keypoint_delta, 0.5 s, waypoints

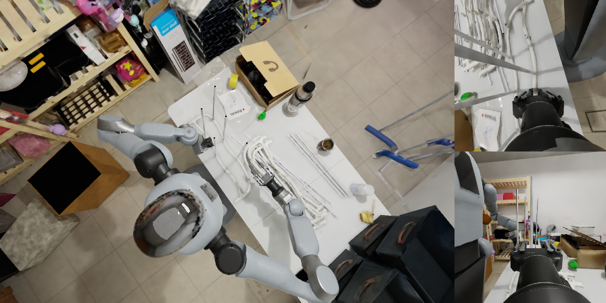R 128 1139 85, -65 2 76, 76 3 65, 44. L -92 1385 211, 36 93 -3, -87 33 -38, 14. Camera 1401, 0 99 13, 100 0 0

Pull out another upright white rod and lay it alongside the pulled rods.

R485504501496492497503493503 L496505499509496503485505493
